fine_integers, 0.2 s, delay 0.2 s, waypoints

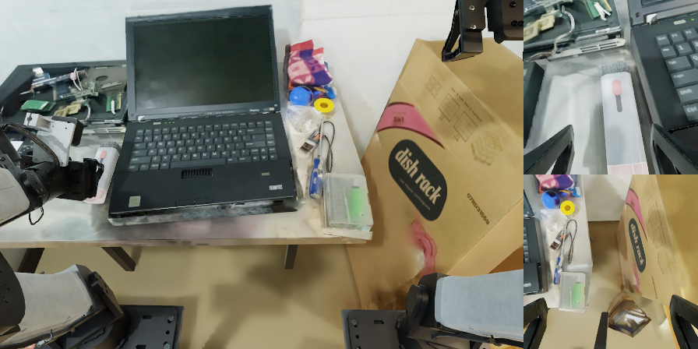R 270 -271 326, 47 2 -88, 1 -100 -1, 98. L 273 343 72, 76 2 -66, -6 -99 -11, 63. Camera -85 -3 570, 57 1 -82, 2 -100 0
27036,-27109,32567,-30329,-136,-7492,9820,27308,34320,7156,-27918,1567,-12717,6307

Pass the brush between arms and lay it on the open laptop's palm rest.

27042,-27106,32579,-30327,-137,-7500,9820,27312,34120,2556,-29625,856,-10807,6410
